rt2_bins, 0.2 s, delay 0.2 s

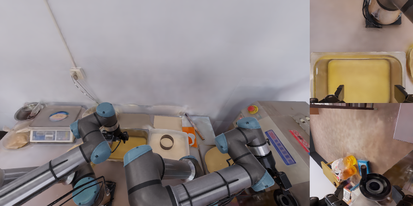R 24 -563 346, -62 -45 -64, 71 4 -71, 87. L 262 200 234, 0 0 -100, 3 100 0, 87. Camera -122 -26 989, 70 0 -72, 3 -100 3

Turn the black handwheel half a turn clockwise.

0 119 120 119 129 128 129 116 128 128 128 128 128 128 0
